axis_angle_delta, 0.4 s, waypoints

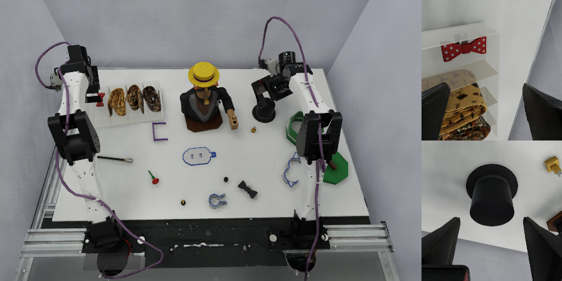R 519 -254 94, 43 24 -87, -49 87 0, 92. L 567 442 110, 44 34 -83, 85 14 51, 85. Camera -170 17 962, 50 -3 -87, -2 -100 3

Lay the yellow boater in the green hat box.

right position: 0.1 0.1 0.9; rotation: 0.30 -0.68 0.67 1.5; gripper: 9.2
left position: 0.0 0.0 0.0; rotation: 0.40 0.34 -0.85 0.1; gripper: 8.6
